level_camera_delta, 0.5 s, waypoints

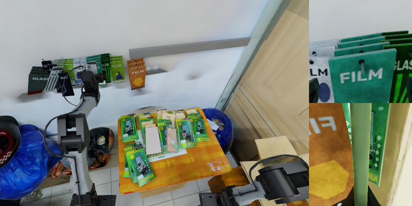R 728 819 145, 71 70 8, 70 -71 8, 8. L -356 590 739, -23 2 97, 97 7 23, 98. Camera 869, 2 77 63, 100 -2 0

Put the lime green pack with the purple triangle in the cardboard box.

R499521501500500502494 L497506515499500500501
